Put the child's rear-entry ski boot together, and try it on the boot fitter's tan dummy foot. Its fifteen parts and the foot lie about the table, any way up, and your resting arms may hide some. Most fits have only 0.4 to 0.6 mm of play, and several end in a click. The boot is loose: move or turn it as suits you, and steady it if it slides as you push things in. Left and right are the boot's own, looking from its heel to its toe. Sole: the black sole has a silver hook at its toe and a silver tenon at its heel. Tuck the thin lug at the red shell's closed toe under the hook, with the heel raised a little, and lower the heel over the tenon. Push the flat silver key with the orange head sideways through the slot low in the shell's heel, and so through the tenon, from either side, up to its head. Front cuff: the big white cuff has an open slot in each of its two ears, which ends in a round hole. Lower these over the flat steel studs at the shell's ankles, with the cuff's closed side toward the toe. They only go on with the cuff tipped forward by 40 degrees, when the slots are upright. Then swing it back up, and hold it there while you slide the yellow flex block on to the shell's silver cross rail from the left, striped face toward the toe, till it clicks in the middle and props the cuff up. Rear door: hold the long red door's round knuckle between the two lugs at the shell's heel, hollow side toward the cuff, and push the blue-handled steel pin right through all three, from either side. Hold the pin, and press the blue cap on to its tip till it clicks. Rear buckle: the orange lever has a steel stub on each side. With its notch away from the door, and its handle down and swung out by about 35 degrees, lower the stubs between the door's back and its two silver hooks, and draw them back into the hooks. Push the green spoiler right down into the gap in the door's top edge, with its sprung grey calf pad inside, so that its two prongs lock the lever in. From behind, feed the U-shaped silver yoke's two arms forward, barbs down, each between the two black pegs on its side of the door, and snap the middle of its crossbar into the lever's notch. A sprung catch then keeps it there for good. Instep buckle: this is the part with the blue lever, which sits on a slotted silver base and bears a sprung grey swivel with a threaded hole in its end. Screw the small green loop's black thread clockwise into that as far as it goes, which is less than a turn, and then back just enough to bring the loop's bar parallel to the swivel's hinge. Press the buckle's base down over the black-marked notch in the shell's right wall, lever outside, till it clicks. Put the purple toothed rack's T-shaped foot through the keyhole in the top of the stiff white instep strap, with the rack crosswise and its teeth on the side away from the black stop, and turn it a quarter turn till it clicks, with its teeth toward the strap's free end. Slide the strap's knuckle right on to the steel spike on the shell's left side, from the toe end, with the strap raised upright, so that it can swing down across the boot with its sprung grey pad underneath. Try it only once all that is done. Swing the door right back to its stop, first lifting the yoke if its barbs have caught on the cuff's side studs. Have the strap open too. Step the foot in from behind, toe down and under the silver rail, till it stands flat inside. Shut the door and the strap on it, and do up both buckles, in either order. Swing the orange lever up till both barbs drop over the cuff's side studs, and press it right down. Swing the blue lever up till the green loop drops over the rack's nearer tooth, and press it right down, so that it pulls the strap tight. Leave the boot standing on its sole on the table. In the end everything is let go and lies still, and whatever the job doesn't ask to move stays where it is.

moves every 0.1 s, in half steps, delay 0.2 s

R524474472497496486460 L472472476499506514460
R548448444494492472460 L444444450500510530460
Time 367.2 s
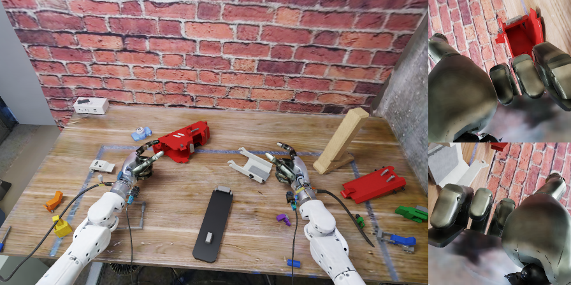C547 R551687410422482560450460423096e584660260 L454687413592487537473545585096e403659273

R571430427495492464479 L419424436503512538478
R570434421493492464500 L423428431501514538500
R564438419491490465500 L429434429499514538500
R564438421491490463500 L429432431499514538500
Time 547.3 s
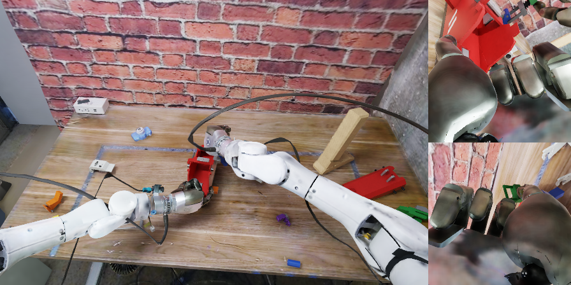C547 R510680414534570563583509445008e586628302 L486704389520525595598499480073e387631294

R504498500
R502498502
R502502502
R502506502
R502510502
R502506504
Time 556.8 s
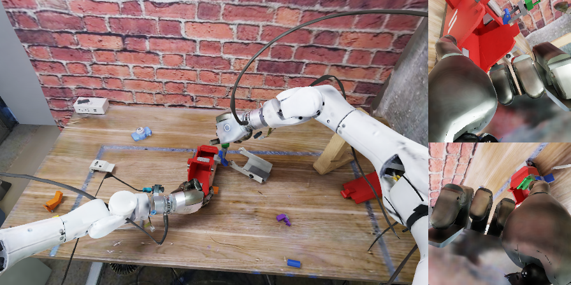C547 R512670409498586550600504497044e585599313 L486704389520525595598499480073e387631294

R494516504
R494510502502496500500
R496504500
R496502500
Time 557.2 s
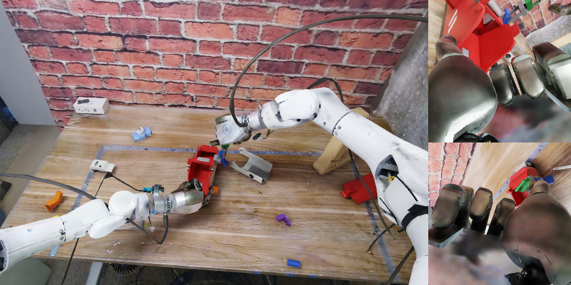C547 R512672410498586551600504497044e584600313 L486704389520525595598499480073e387631294

hold
hold
R496500498
hold
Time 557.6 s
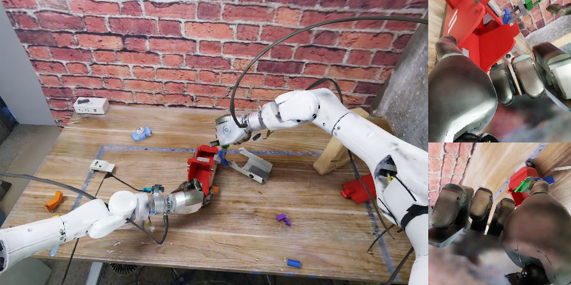C547 R511672410498586551600504498044e583600314 L486704389520525595598499480073e387631294

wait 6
R501514508500494500500
R499524516500488500500
R499526518498490498500
R497518516
R497512514
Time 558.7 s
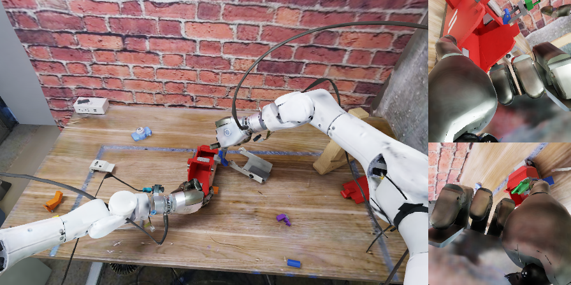C547 R511677412494586550600504505044e580600315 L486704389520525595598499480073e387631294

R499512512
R499512510500498500500
R499514508
R499514508
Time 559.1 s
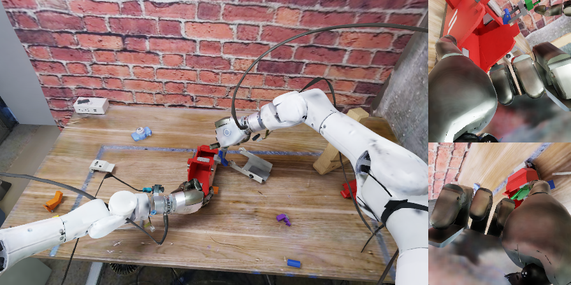C547 R511679414494586550600504506044e575601317 L486704389520525595598499480073e387631294

R498510506500500500488
R498508502500500500488
R498504502500500500461
R500502502500500500468
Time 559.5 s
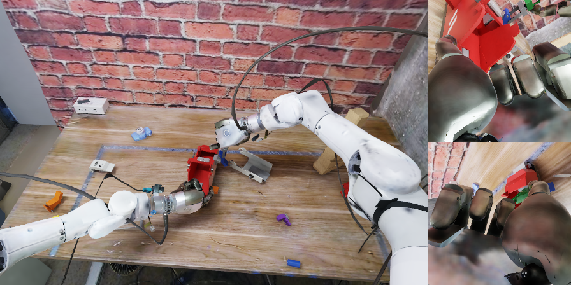C547 R511681415494586550600504506034e572601318 L486704389520525595598499480073e387631294

R500500500500500500479
R502500500500500500479
R502500500500500500479
hold
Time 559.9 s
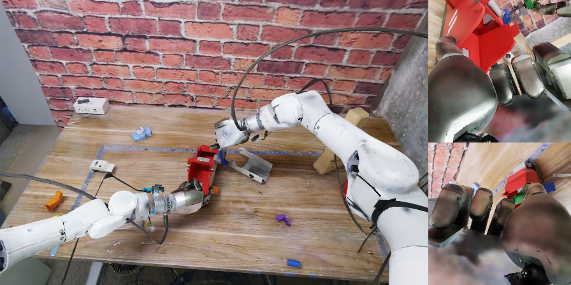C547 R510681416495586550600504504024e574603317 L486704389520525595598499480073e387631294

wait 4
R502500502500516500490
R502500502500532500490
R502502496498536500490
R504502496498536500490
R502502496498536500490
R502502496500536502490
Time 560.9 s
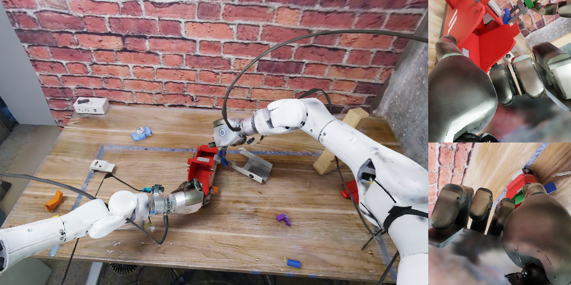C547 R511681416508587549598503479024e580607314 L486704389520525595598499480073e387631294

R500502496500536502490
R500504496498536502490
R498502496498536500490
R498502496498538500490
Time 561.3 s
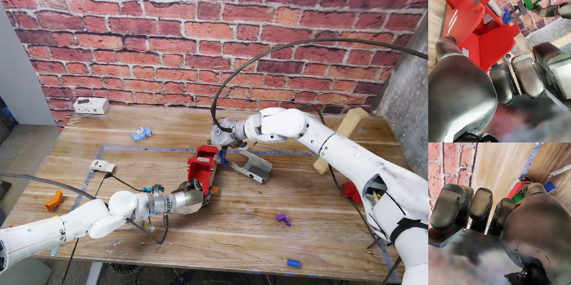C547 R511681416518587546590503457024e583612311 L486704389520525595598499480073e387631294

R496502498498538500490
R496502498498536500490
R496502496498536502490
R496502496498538502490
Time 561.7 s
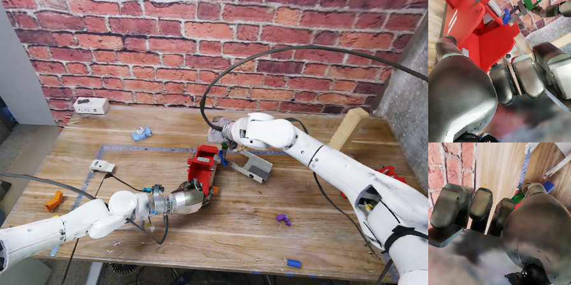C547 R511681416531587537574503433024e580618310 L486704389520525595598499480073e387631294

R496504496498538500490
R496504498498538500490
R496502498498536500490
R496502498498536500490
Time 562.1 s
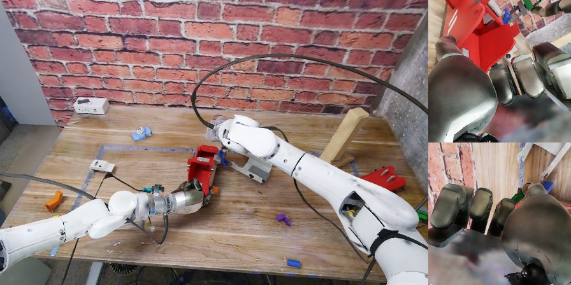C547 R511681415538588529556503417024e575622311 L486704389520525595598499480073e387631294

R496504498498538500490
R496504498498538500490
R496504496498538500490
R496504496498538500490
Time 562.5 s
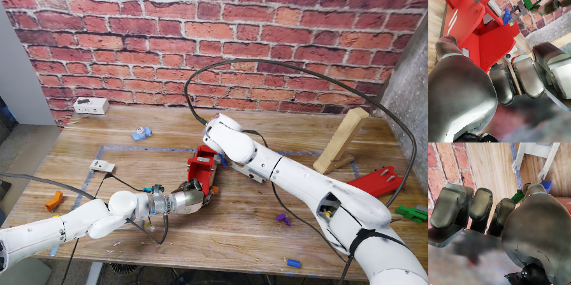C547 R511681415544588517533502406024e564624313 L486704389520525595598499480073e387631294

R494504496498538500490
R494502498496538500490
R496502498496538500490
R496502498498538500490
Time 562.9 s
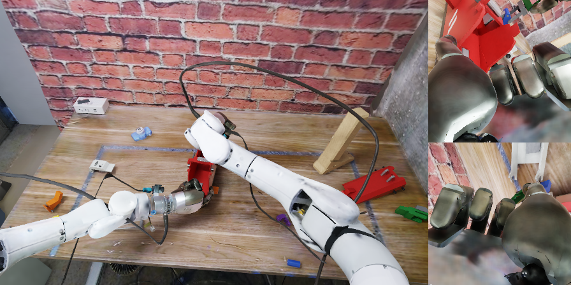C547 R511681415547588504506501400024e550623314 L486704389520525595598499480073e387631294

R494502496498522500490
R496502496498508498490
R498502496
R498502496
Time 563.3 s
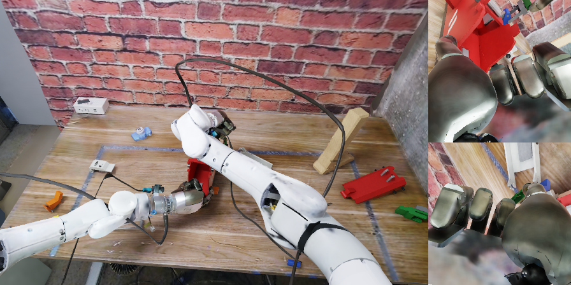C547 R511681415547588496490501401024e538620314 L486704389520525595598499480073e387631294

R498502496
R498502496
R498502496
R498502496
R498502498
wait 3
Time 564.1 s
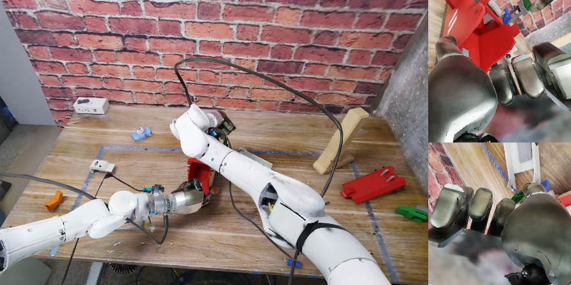C547 R511681415547588495489500401024e537619314 L486704389520525595598499480073e387631294

hold
R498502498500498502514
R498502498500498502512
R502502500500500500512
R504500502
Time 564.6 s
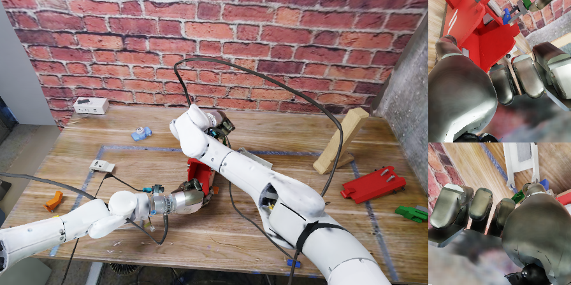C547 R510682415546588496490500400029e538619314 L486704389520525595598499480073e387631294

R502498502
R500496502
R500496502
R498494502500500500515
